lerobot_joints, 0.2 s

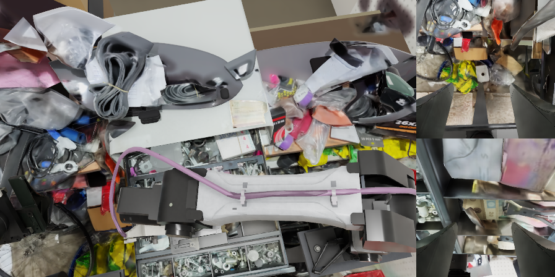R joints 74 107 87 -71 2 -14, 97 -19 1246, 3 -3 -100, 100 -3 3, 65. L joints 6 33 50 -59 8 3, 174 310 1345, 74 -5 -67, -2 -100 5, 68. Camera 1 -9 1916, 37 -4 -93, -19 -98 -4
{"right_j1.pos": 74.3, "right_j2.pos": 106.8, "right_j3.pos": 86.8, "right_j4.pos": -71.3, "right_j5.pos": 1.9, "right_j6.pos": -14.0, "right_grip.pos": 75, "left_j1.pos": 6.3, "left_j2.pos": 33.4, "left_j3.pos": 49.9, "left_j4.pos": -59.1, "left_j5.pos": 7.5, "left_j6.pos": 3.3, "left_grip.pos": 78}

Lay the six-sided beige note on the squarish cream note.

{"right_j1.pos": 75.5, "right_j2.pos": 105.7, "right_j3.pos": 86.5, "right_j4.pos": -71.0, "right_j5.pos": 2.6, "right_j6.pos": -12.4, "right_grip.pos": 75, "left_j1.pos": 6.3, "left_j2.pos": 33.4, "left_j3.pos": 49.9, "left_j4.pos": -59.1, "left_j5.pos": 7.5, "left_j6.pos": 3.3, "left_grip.pos": 79}
